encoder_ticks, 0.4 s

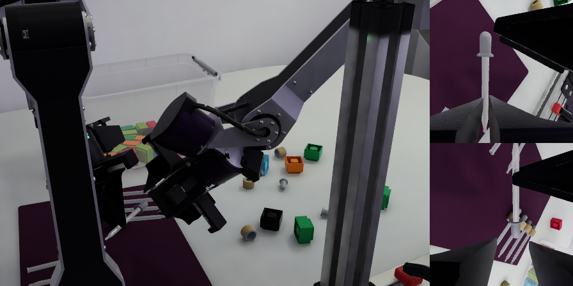R joints 69 117 70 -4 32 -64, 266 126 87, 68 32 -66, 55 38 74, 34. L joints -8 110 73 -75 20 49, 244 195 82, -40 -28 -87, -70 -52 49, 5. Camera -355 355 518, 79 -42 -46, -47 -88 0
2829,3377,2850,2005,2406,1315,34,1960,3305,2881,1200,2273,2600,5

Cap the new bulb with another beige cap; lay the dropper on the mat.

2739,3251,2772,1931,2305,1424,35,1960,3305,2881,1200,2273,2600,0
